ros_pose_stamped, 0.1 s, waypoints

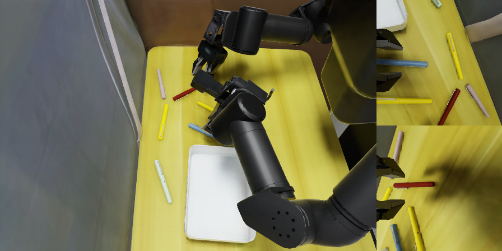R 327 -235 71, 39 24 -89, -53 85 0, 39. L 307 -43 70, 36 -19 -91, -47 -88 -1, 39. Camera 384 476 854, -1 -55 -84, -100 3 0
right_pose: {position: {x: 0.3274, y: -0.2346, z: 0.0709}, orientation: {x: -0.265, y: 0.935, z: 0.066, w: 0.226}}
right_gripper: {position: 0.0390}
left_pose: {position: {x: 0.3068, y: -0.0428, z: 0.0697}, orientation: {x: 0.949, y: -0.237, z: 0.202, w: 0.047}}
left_gripper: {position: 0.0386}

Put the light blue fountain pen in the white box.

right_pose: {position: {x: 0.3273, y: -0.2349, z: 0.0708}, orientation: {x: -0.266, y: 0.935, z: 0.065, w: 0.224}}
right_gripper: {position: 0.0397}
left_pose: {position: {x: 0.3058, y: -0.0442, z: 0.0694}, orientation: {x: 0.949, y: -0.237, z: 0.202, w: 0.049}}
left_gripper: {position: 0.0401}
